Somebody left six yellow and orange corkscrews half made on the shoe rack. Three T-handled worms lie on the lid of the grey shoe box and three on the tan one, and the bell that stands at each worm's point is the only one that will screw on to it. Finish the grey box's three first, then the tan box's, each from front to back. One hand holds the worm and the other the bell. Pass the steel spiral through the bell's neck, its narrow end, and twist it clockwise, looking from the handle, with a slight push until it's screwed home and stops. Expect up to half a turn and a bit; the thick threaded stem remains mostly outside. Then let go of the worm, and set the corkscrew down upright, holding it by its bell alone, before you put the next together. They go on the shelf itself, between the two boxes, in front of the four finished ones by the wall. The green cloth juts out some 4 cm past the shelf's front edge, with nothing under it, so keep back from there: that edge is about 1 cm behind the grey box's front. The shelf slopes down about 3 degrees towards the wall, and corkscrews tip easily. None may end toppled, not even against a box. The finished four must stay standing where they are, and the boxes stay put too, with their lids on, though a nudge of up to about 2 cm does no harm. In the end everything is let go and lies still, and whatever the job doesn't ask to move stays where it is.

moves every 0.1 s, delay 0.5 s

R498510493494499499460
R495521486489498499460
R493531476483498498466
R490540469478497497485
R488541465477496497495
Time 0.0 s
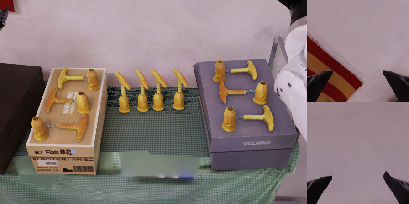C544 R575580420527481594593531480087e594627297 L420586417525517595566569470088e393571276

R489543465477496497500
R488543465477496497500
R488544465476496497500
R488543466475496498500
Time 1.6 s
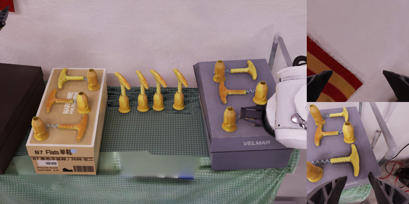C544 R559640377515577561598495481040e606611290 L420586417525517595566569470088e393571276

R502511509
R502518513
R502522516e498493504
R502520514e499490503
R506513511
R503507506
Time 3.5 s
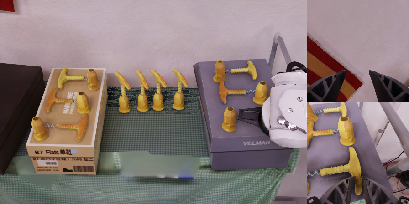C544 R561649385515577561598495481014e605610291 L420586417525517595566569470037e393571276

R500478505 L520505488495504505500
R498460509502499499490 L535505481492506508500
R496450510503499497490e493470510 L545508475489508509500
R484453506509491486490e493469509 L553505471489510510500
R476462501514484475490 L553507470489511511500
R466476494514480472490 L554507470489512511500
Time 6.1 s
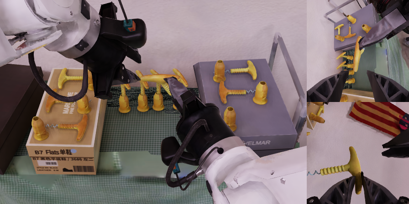C544 R503606376448487584467412467014e581558294 L492601373544579543496549413037e419546280

hold
hold
hold
L501505503500500498500
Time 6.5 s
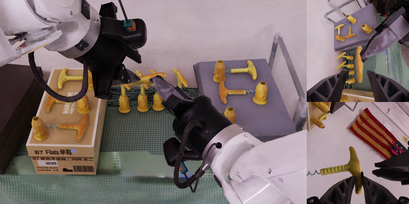C544 R500605375440489579458420457014e574551292 L492601373544579543496549413037e419546280

L502510506501501495500
L505517508500501495500
L507521509499500495500
L508518508
L507515506
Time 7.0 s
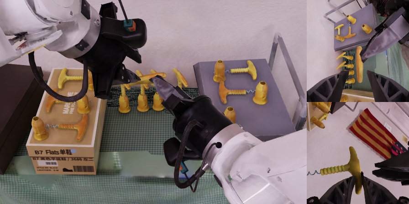C544 R500605375439489579458420457014e573550292 L492602373544579543496550413037e419546280

L505507504
L501503501
L500500501
hold
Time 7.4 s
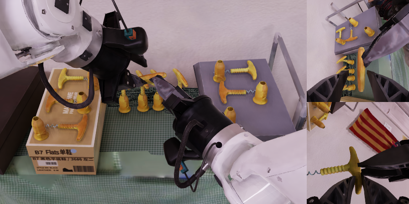C544 R500605375440490579458420457014e573550291 L495608377550575543499550413037e418549284

hold
L500499500501500500463
L500499500501500500463
L500500499500500500478
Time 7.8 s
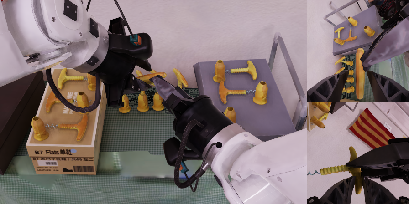C544 R500605375439489579458420457014e573550291 L496610378550575543499550413037e419550286

L499500500500500500488
L499500500500500500488
L500500500500500500488
hold
hold
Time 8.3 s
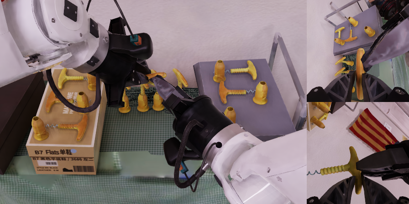C544 R500605375439489579458420457014e573550291 L496610378550575543499550414013e419550286

hold
hold
R500500500500500500533
R500500500500500500533
R500500500500500500524
R500500500500500500506
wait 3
R507501492498501504500
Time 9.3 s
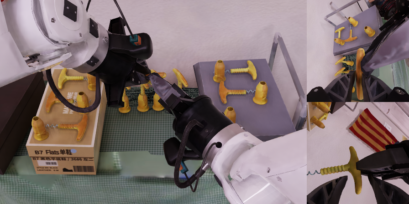C544 R500605375439489579458420457042e573550291 L496610378550575543499550413013e419550286

R513503484496503507500
R521507475491504513500
R526509470487505518500
R527515481483507524500
R524519493480509529500
R522520501479510531500
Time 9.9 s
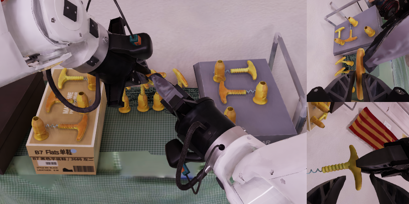C544 R503605373442489581460417460045e578552290 L496610378550575543499550413013e419550286

R519519504480509531500e525533502
R519519507481509530500e520530500
R518520508481510529500
R518519509481510530500
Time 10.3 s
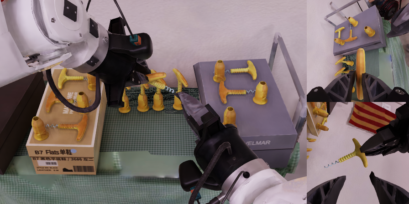C544 R514611366455491589488402484045e592560288 L496610378550575543499550413013e419550286

R518518510481510530500
R519519511481510529500
R519518511481510529500
R520518511481510530500
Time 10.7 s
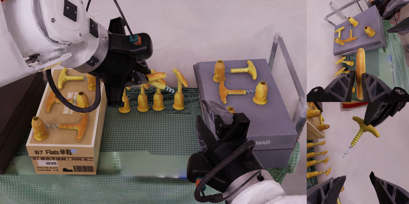C544 R522619368469500595527404509045e601572288 L496610378550575543499550413013e419550286

R519516511482510530500
R520517511482510528500
R519516511482510527500
R516512509486508522500
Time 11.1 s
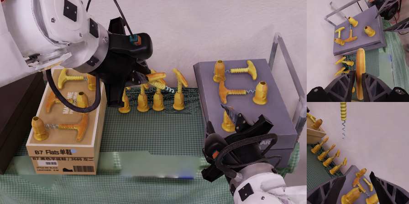C544 R529628372480517596568431526045e607581285 L496610378550575543499550413013e419550286

R513508508490506516500e507512492
R507505504495504508500
R503500502
hold
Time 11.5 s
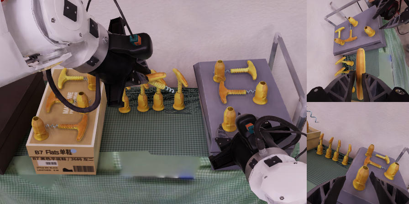C544 R538638376482539590594482527045e613587279 L496610378550575543499550413013e419550286

hold
R498502505
R496505510
R495508517
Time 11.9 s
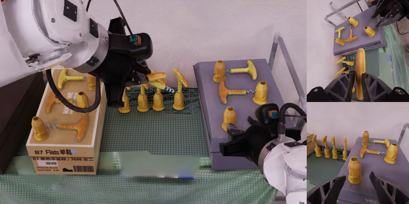C544 R541640378481544588597497522045e614590277 L496610378550575543499550413013e419550286

R494510521
R495509519
R496508514
R498504507
R499501502
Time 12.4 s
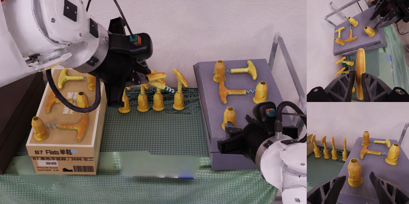C544 R540642382481544588597498522045e613590280 L496610378550575543499550413013e419550286

hold
hold
hold
hold
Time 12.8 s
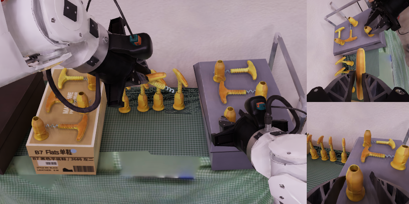C544 R539645387481544588597497522045e610590285 L496610378550575543499550413013e419550286

R500500500501500500460
R500500500501500500460
R500501500500500500469
R500501500500500500471
R500501500500500500471
R500501500500500500471
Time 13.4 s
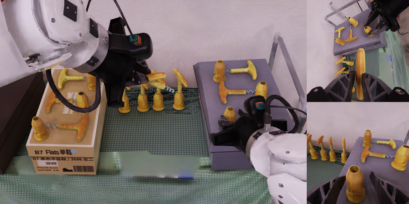C544 R539645388481543588597497522038e610590285 L496610378550575543499550413013e419550286

R500492500 L499499499504506505490
R499482501 L498497497508511510490
R486473504508497493490 L496496495513518516490
R473470507516493486490 L496495494516523521490
R458484506522489481490 L496496495512519518490
R454495507526488478490 L497496496509515513490
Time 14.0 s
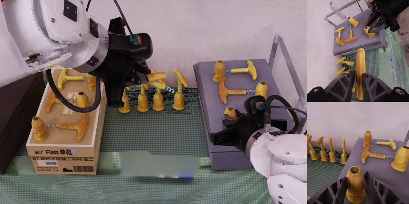C544 R539645388481544588597497522029e609589286 L496610378550575543495552415013e419549285

R451503501520490480490 L497499499504507507490
R452499498516493485490 L499500499
R462494495509495492490e477506519
R474496493502498498490e487506510
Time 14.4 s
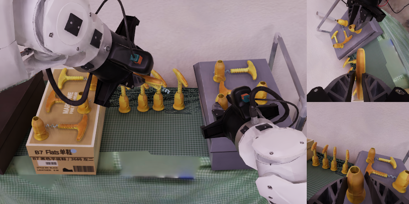C544 R529633391480527594593474527029e604587292 L495608376543578545458562434013e421546283

R488494497
R494497498
hold
hold
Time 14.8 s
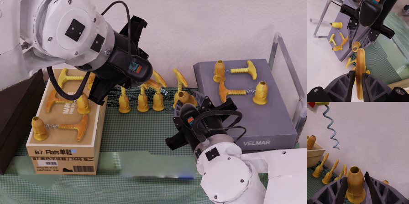C544 R511633391474510596580447528029e593587302 L495608375542579546450562439013e422545282

hold
hold
hold
hold
